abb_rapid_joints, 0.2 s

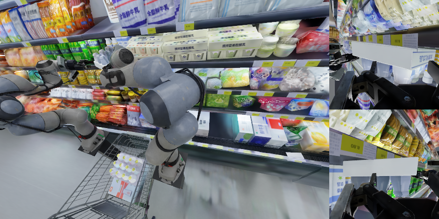R joints 79 -28 -23 -141 9 179 -19, 358 114 42, 40 81 -43, -89 46 3, 88. L joints 13 -47 18 -151 -67 103 95, 385 335 30, 51 -83 -23, 83 54 -12, 88. Camera -230 -561 442, 55 34 -76, 33 -93 -18
T_ROB_R: MoveAbsJ [78.8,-28.1,-23.2,-140.8,9.2,179.1,-19.4], vmax, fine, tool0;
T_ROB_R: g_MoveTo 88.0;
T_ROB_L: MoveAbsJ [12.5,-47.4,17.6,-150.6,-66.8,102.8,95.1], vmax, fine, tool0;
T_ROB_L: g_MoveTo 88.0;

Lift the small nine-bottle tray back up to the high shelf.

T_ROB_R: MoveAbsJ [84.5,-25.6,-28.7,-139.0,9.8,179.8,-22.9], vmax, fine, tool0;
T_ROB_R: g_MoveTo 87.6;
T_ROB_L: MoveAbsJ [11.8,-45.8,18.5,-150.3,-68.4,103.2,96.9], vmax, fine, tool0;
